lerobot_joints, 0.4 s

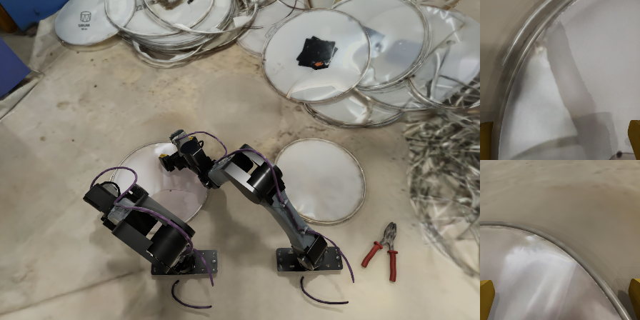R joints 49 137 73 41 4 9, 400 250 23, 66 64 -39, 66 -74 -12, 93. L joints 55 79 27 -11 14 -1, 190 392 24, 45 22 -86, 74 -64 22, 93. Camera -139 38 966, 46 -2 -89, -3 -100 1
{"right_j1.pos": 48.9, "right_j2.pos": 137.0, "right_j3.pos": 73.3, "right_j4.pos": 40.6, "right_j5.pos": 4.2, "right_j6.pos": 9.4, "right_grip.pos": 100, "left_j1.pos": 55.3, "left_j2.pos": 78.7, "left_j3.pos": 26.7, "left_j4.pos": -10.6, "left_j5.pos": 14.2, "left_j6.pos": -0.7, "left_grip.pos": 100}

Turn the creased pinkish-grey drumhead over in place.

{"right_j1.pos": 48.1, "right_j2.pos": 132.5, "right_j3.pos": 80.9, "right_j4.pos": 15.5, "right_j5.pos": -9.7, "right_j6.pos": 9.8, "right_grip.pos": 100, "left_j1.pos": 53.4, "left_j2.pos": 78.0, "left_j3.pos": 25.6, "left_j4.pos": -13.5, "left_j5.pos": 19.8, "left_j6.pos": -2.1, "left_grip.pos": 100}
